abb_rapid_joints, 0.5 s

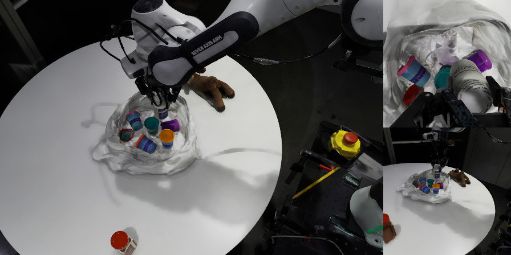R joints -17 39 21 -95 -16 131 -93, 683 24 133, 0 2 -100, -97 -23 0, 47. Camera 304 468 866, 28 -47 -84, -86 -51 0
MoveAbsJ [-16.5,39.2,21.2,-94.8,-16.2,131.4,-93.0], vmax, fine, tool0;
g_MoveTo 46.6;

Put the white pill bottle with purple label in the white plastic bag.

MoveAbsJ [-15.5,47.7,19.2,-87.2,-18.9,132.2,-95.2], vmax, fine, tool0;
g_MoveTo 6.9;
